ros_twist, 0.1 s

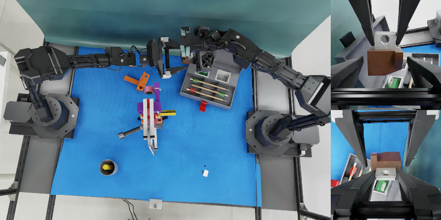R 228 -93 255, 16 43 -89, 96 13 23, 30. L 232 -72 226, 16 -98 -8, -96 -14 -24, 66. Camera -195 -21 1047, 25 1 -97, 8 -100 1

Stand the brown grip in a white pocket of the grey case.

right_twist: {linear: {x: -0.005, y: 0.001, z: -0.015}, angular: {x: -0.03, y: 0.04, z: -0.05}}
right_gripper: {position: 0.000}
left_twist: {linear: {x: -0.001, y: 0.019, z: -0.009}, angular: {x: 0.03, y: -0.02, z: -0.02}}
left_gripper: {position: 0.066}
